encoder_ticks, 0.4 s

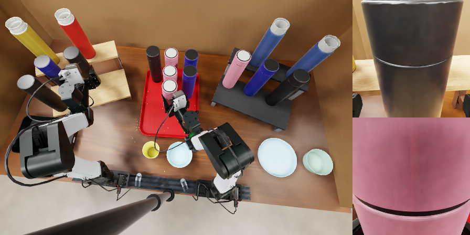R joints 34 108 31 76 1 -1, 378 8 172, 83 56 -3, 56 -83 0, 63. L joints 22 93 34 54 1 2, 428 403 219, 94 33 -7, 33 -95 0, 93. Camera 16 -48 866, 34 2 -94, 10 -99 2
2434,3277,2398,2913,2057,2036,63,2295,3104,2439,2661,2058,2068,93

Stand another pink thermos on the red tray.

2434,3322,2390,2932,2058,2039,22,2293,3186,2511,2663,2060,2069,93
